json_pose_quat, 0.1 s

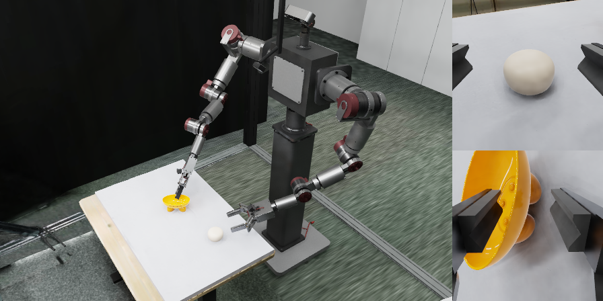R 596 -87 44, 64 29 -71, -28 -77 -57, 42. L 515 231 79, 88 -38 -29, -40 -91 -1, 81. Camera 1247 1303 1346, -46 -68 -56, -83 56 0
{"right": {"position": [0.596, -0.087, 0.044], "rotation": [0.241, -0.894, 0.237, -0.296], "gripper": 0.042}, "left": {"position": [0.515, 0.231, 0.079], "rotation": [0.120, 0.786, -0.168, 0.583], "gripper": 0.081}}

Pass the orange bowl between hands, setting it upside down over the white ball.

{"right": {"gripper": 0.036}, "left": {"gripper": 0.083}}
